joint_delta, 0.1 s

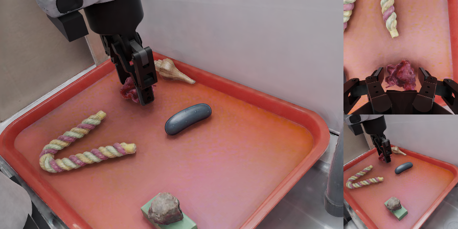R joints -2 8 20 -172 22 179 139, 283 73 29, -2 5 -100, 14 99 5, 60. Camera 72 -393 362, 38 68 -62, 76 -61 -21

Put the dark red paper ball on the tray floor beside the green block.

R489504508505502495495460
